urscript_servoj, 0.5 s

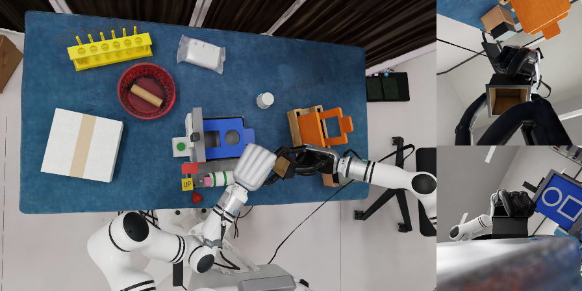R joints 29 -68 54 -81 138 49 -133, 347 -126 240, -9 96 27, 48 28 -83, 45, tips -13 93 124, -29 130 147, -26 72 85, -38 80 64, -56 81 57. L joints -62 -108 -11 -106 55 86 20, 347 -96 246, -13 -97 -20, 88 -21 43, 56, tips 27 89 121, 48 139 139, 41 79 83, 54 82 67, 68 86 54. Camera 348 258 949, 6 -25 -97, 0 -97 25
servoj([0.5141, -1.1841, 0.9489, -1.4061, 2.4154, 0.8517, -2.3281]) # right
rq_move(137) # right
set_thumb([-0.013, 0.093, 0.124]) # right
set_index([-0.029, 0.130, 0.147]) # right
set_middle([-0.026, 0.072, 0.085]) # right
set_ring([-0.038, 0.080, 0.064]) # right
set_little([-0.056, 0.081, 0.057]) # right
servoj([-1.0806, -1.8831, -0.1896, -1.8443, 0.9567, 1.4994, 0.3419]) # left
rq_move(110) # left
set_thumb([0.027, 0.089, 0.121]) # left
set_index([0.048, 0.139, 0.139]) # left
set_middle([0.041, 0.079, 0.083]) # left
set_ring([0.054, 0.082, 0.067]) # left
set_little([0.068, 0.086, 0.054]) # left

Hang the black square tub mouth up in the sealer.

servoj([0.5140, -1.1832, 0.9481, -1.4074, 2.4161, 0.8505, -2.3281]) # right
rq_move(195) # right
set_thumb([-0.013, 0.093, 0.125]) # right
servoj([-1.0826, -1.8849, -0.1872, -1.8385, 0.9620, 1.5011, 0.3427]) # left
rq_move(192) # left
set_thumb([0.026, 0.091, 0.118]) # left
set_index([0.048, 0.137, 0.139]) # left
